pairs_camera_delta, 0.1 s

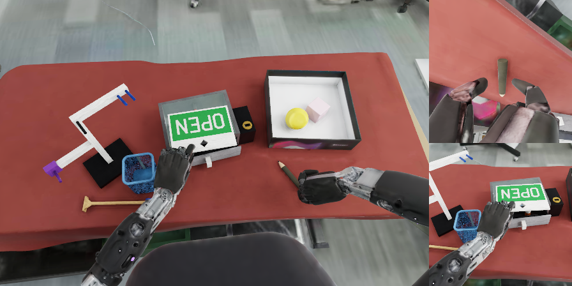R 252 121 765, -24 1 97, -83 52 -21, 36, tips 19 7 142, 21 69 146, 4 36 88, -12 31 84, -31 31 83. L -56 14 732, 47 -59 65, 15 -68 -72, 6, tips 14 27 139, 12 58 142, 15 37 84, 30 31 80, 47 27 75. Camera 766, -1 -46 -89

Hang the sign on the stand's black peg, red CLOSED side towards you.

R: position x=+0 y=+0 z=+0 rotation rx=-0.1 ry=+0.0 rz=+0.0 grip=-1 thumb thumb_x=+0 thumb_y=+0 thumb_z=+0 | L: position x=-6 y=-6 z=-4 rotation rx=-0.9 ry=+1.0 rz=-0.5 grip=-6 thumb thumb_x=+0 thumb_y=+0 thumb_z=+0 index index_x=+0 index_y=+0 index_z=+0
